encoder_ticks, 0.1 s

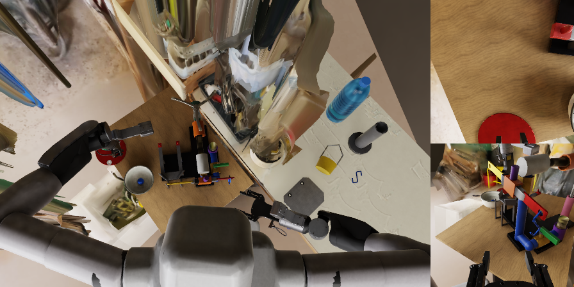R joints 33 83 -102 -119 32 -36 3, 202 -89 71, 33 91 -26, 94 -34 0, 52. L joints -85 72 111 -103 -24 44 -41, 399 353 18, 18 2 -98, -93 -34 -18, 27. Camera 46 10 1223, 30 -1 -95, 3 -100 1
2420,2997,888,694,2407,1641,2087,52,1082,2865,3311,876,1777,2550,1580,27

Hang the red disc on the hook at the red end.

2420,2997,888,694,2407,1641,2087,52,1100,3048,3353,737,1908,2407,1685,27
